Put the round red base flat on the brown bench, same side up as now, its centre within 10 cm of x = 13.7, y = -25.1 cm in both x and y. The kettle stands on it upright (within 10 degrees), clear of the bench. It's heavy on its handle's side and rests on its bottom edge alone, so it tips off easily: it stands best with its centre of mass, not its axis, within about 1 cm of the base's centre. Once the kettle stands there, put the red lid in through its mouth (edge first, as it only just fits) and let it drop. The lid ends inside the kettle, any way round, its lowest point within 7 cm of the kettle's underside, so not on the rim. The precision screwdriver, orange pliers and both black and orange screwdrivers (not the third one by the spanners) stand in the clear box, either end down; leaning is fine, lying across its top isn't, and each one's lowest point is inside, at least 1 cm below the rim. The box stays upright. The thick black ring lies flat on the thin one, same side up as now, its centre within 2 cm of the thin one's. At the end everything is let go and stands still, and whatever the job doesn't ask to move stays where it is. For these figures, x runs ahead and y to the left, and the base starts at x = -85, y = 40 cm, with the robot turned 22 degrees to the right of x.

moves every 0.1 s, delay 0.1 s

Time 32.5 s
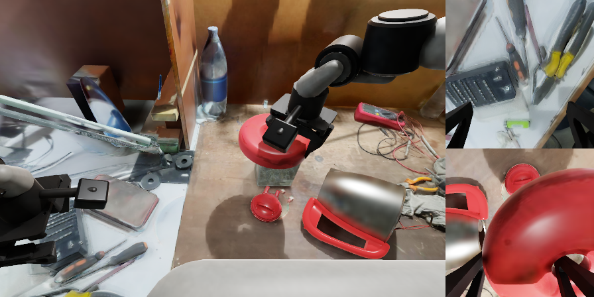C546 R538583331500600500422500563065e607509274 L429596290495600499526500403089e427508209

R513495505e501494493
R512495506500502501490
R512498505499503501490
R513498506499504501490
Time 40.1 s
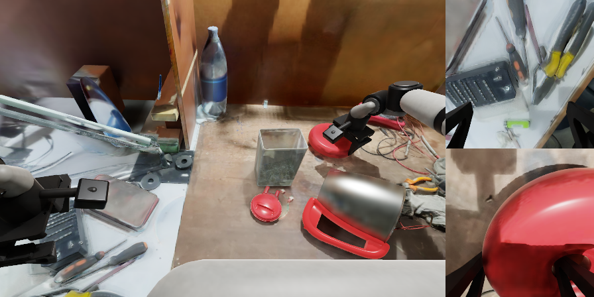C546 R601632379501600499453501588065e593546299 L429596290495600499526500403089e427508209

R497506500
R497506501
R497507500
R497507500
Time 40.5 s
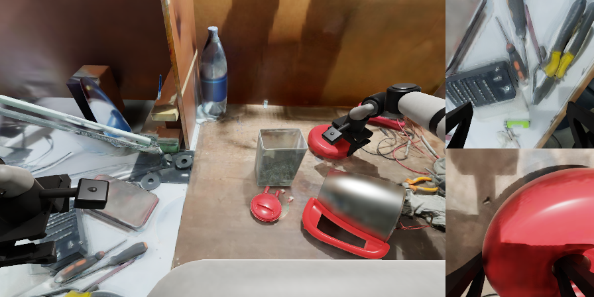C546 R601634379501600500453501588065e592547300 L429596290495600499526500403089e427508209

R497507500
R497507500
R496506500
R496506500
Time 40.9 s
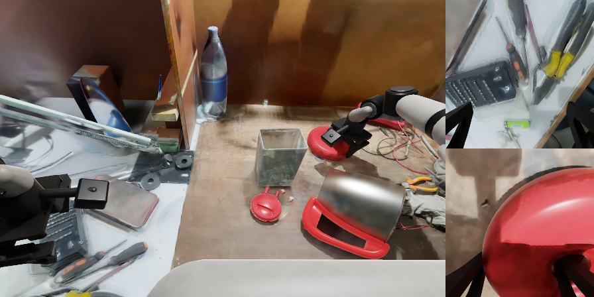C546 R601636379501600499453501588065e591549300 L429596290495600499526500403089e427508209

R497506501
R498506500
R497505499500499501515
R497503499500499501515
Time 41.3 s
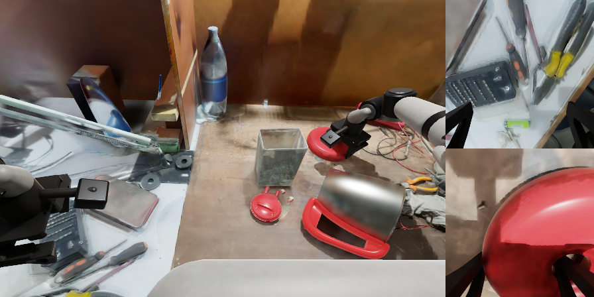C546 R601637379501600500453501588065e591550300 L429596290495600499526500403089e427508209

R497503499500500501514
R497503499
R497502500
R498501501
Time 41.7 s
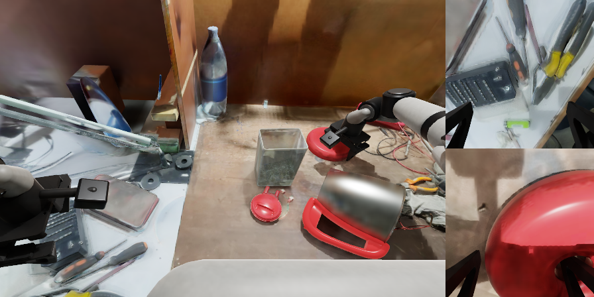C546 R601637379501600499453501588077e591550300 L429596290495600499526500403089e427508209

R498501501
R498502500
R499502499
R498502499
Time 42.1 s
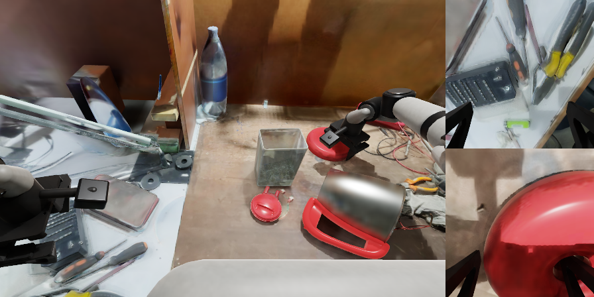C546 R601637379501600500453501588077e591550301 L429596290495600499526500403089e427508209

R498502499
R499502500
R498501500
hold
hold
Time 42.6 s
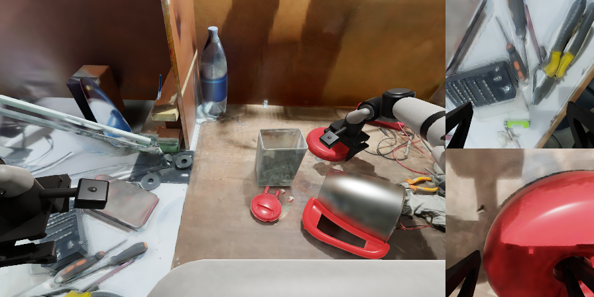C546 R600637379501600499453501588077e591550301 L429596290495600499526500403089e427508209

R498501501
R498501501
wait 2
R499496501
R499491501
R501487500
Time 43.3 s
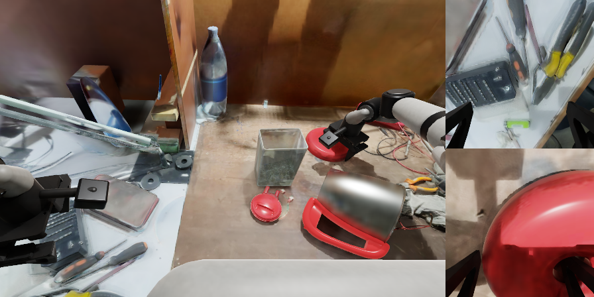C546 R600638379500600499453501588077e591550300 L429596290495600499526500403089e427508209

R502482503
R502480504
R502485502
R501487497500498500500
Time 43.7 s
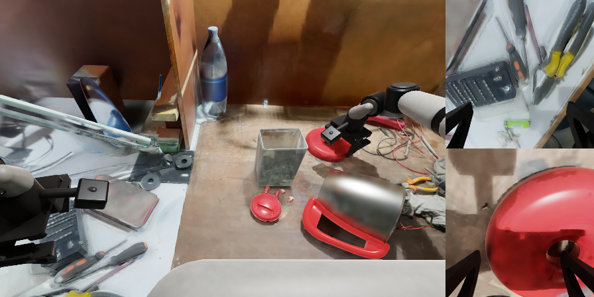C546 R599632379499600500453500588077e593546299 L429596290495600499526500403089e427508209

R501487494500496499500
R501485493500495498500
R502483494500495498500
R502486496500497499500
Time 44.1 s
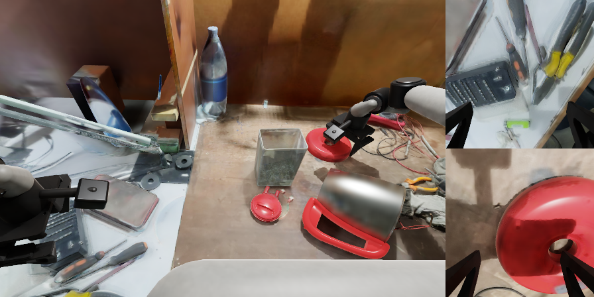C546 R599628377500600499447501585077e597542296 L429596290495600499526500403089e427508209

R500489493499495499500
R497491489499493498500
R496490488499491498500
R496489489499491498500
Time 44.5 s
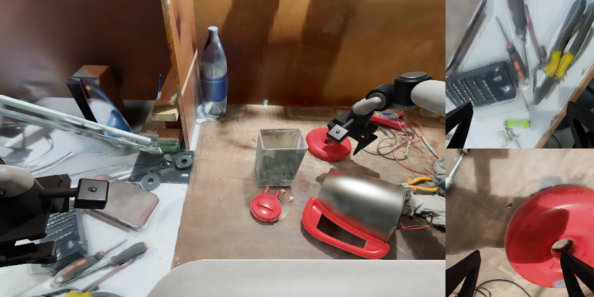C546 R598625373503600499441503581077e600539294 L429596290495600499526500403089e427508209

R498490491500493499500
R496491491500493499495
R495491489499492499495
R494489489499491499500
